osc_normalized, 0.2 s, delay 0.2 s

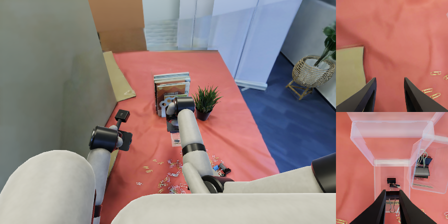R 541 17 91, 34 4 -94, 10 -100 -1, 16. L 459 232 124, 53 -15 -84, -26 -96 0, 35. Base. Camera 65 61 693, 70 0 -71, 0 -100 0

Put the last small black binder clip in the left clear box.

[0.000, -0.003, -0.002, 0.000, 0.000, 0.000, 0.81, 0.000, 0.000, 0.000, 0.000, 0.000, 0.000, 0.24, 0.000, 0.000, 0.000]
